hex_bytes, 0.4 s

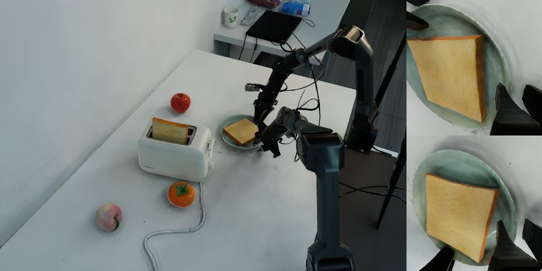R 221 910 1042, -33 89 -31, 65 45 61, 25. L 207 914 895, -28 90 33, 43 42 -80, 24. Camera 935, 0 69 72, 100 -1 0

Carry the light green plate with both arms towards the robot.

8018008017FC80480AD5E8018017FA7F17FA80FD69
